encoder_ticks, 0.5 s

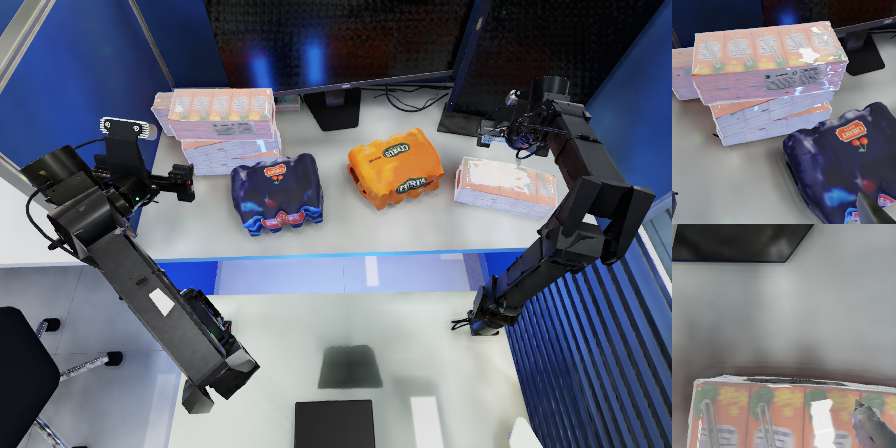R joints -14 88 73 -40 -4 -2, 392 -393 156, 52 -8 -85, -20 -98 -3, 88. L joints 43 41 68 -66 46 31, 215 322 320, 85 -15 -50, -17 -98 1, 88. Camera -181 38 828, 47 -2 -88, -3 -100 1
1884,3046,2874,1591,2003,2030,88,2542,2514,2818,1300,2566,2399,88

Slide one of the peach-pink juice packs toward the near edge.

1816,3335,3130,1434,2016,1985,88,2544,2515,2820,1288,2563,2407,88
